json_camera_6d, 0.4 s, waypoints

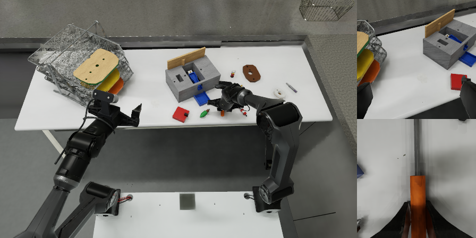R 208 -49 1035, 2 24 97, 99 10 -5, 15. L -177 -47 714, 24 -52 82, 96 27 -11, 100. Camera 895, 1 -49 -87
{"right": {"position": [0.208, -0.049, 1.035], "rotation": [0.109, -0.966, 0.235, 0.994, 0.100, -0.049], "gripper": 0.015}, "left": {"position": [-0.177, -0.047, 0.714], "rotation": [0.169, -0.810, -0.562, 0.955, 0.275, -0.108], "gripper": 0.100}}

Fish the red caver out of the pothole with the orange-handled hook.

{"right": {"position": [0.208, -0.049, 1.035], "rotation": [0.114, -0.966, 0.232, 0.993, 0.105, -0.049], "gripper": 0.034}, "left": {"position": [-0.177, -0.047, 0.714], "rotation": [0.170, -0.809, -0.562, 0.955, 0.276, -0.108], "gripper": 0.100}}
